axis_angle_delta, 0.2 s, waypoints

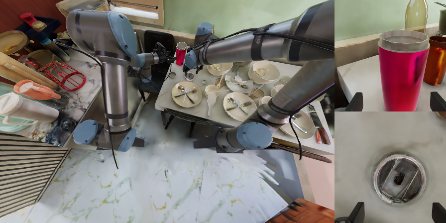R 505 -171 57, 0 0 -100, 18 -98 0, 87. L 662 -24 105, 58 -76 -30, -79 -61 1, 87. Camera -70 3 648, 38 2 -92, 2 -100 -1

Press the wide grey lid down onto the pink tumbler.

right position: 0.0 0.0 0.0; rotation: -0.04 0.99 0.09 0.1; gripper: 8.8
left position: 0.2 -0.4 -0.3; rotation: 0.01 -0.34 -0.94 0.7
